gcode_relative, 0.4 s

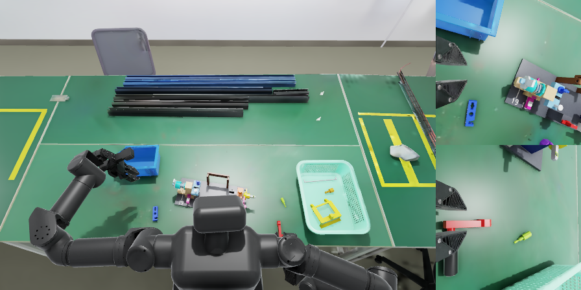R 164 -317 50, 74 0 -67, -1 -100 0, 30. L 390 400 233, 10 -41 -91, -97 -26 1, 22. Camera -161 -12 1384, 54 1 -84, 1 -100 -1

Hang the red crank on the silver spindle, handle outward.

T1 G91 G1 X17.6 Y-0.2 Z-11.4 A0.0 B0.0 C0.0 S30.1
T2 G91 G1 X0.0 Y0.0 Z0.0 A0.0 B0.0 C0.0 S23.0
